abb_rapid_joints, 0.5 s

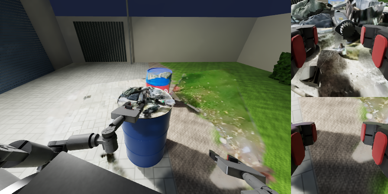R joints 103 -90 72 82 -14 -50 -156, 705 -417 657, 74 -2 -67, -1 -100 2, 106. L joints -108 -69 157 -109 45 77 -78, 795 330 915, 94 8 -32, 7 -100 -6, 106. Torso joints 518. Base. Head 18 33. Camera 127 16 1470, 80 26 -54, 31 -95 0
T_ROB_R: MoveAbsJ [103.1,-89.6,71.7,82.2,-14.3,-49.6,-156.3], vmax, fine, tool0;
T_ROB_R: g_MoveTo 106.0;
T_ROB_L: MoveAbsJ [-107.6,-69.3,157.0,-108.6,44.9,77.2,-78.1], vmax, fine, tool0;
T_ROB_L: g_MoveTo 106.0;
Set_torso [517.8];
Set_base [0.0,0.0,0.0];
Set_head [18.0,32.9];

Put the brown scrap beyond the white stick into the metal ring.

T_ROB_L: MoveAbsJ [-99.2,-59.3,150.7,-104.8,58.5,55.8,-91.1], vmax, fine, tool0;
Set_base [0.0,0.0,-0.1];
Set_head [17.9,32.9];
